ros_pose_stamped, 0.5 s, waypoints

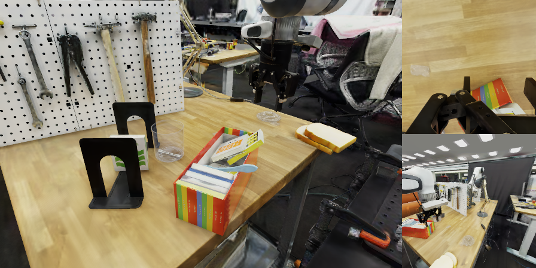R 454 -12 152, 1 1 -100, -99 14 0, 68. Camera 132 528 392, 65 -59 -48, -68 -74 -1
pose: {position: {x: 0.4544, y: -0.0118, z: 0.1521}, orientation: {x: -0.656, y: 0.755, z: 0.002, w: 0.006}}
gripper: {position: 0.0678}

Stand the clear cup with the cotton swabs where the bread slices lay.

pose: {position: {x: 0.5545, y: 0.1455, z: 0.1878}, orientation: {x: -0.613, y: 0.790, z: -0.014, w: 0.013}}
gripper: {position: 0.0402}
